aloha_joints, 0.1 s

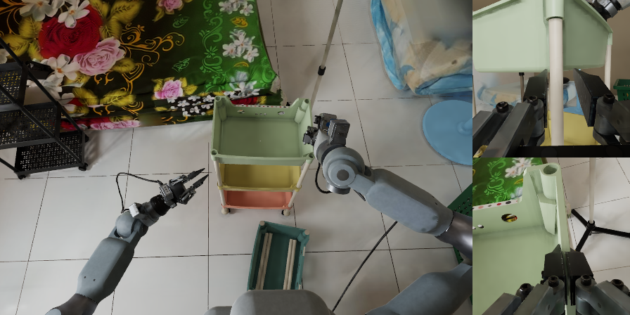R joints 44 37 -62 112 145 -17 67, 602 -165 623, 75 7 -66, -4 -99 -16, 3. L joints 60 -25 -5 -98 -73 -30 45, 479 172 557, 49 -82 30, -86 -51 0, 24. Camera 79 52 1532, 42 1 -91, -1 -100 -2
[1.041, -0.435, -0.090, -1.709, -1.278, -0.522, 0.787, 0.23, 0.771, 0.638, -1.080, 1.961, 2.527, -0.303, 1.165, 0.03]

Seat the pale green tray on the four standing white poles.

[1.022, -0.455, -0.086, -1.706, -1.261, -0.507, 0.779, 0.24, 0.771, 0.637, -1.080, 1.961, 2.527, -0.303, 1.163, 0.00]
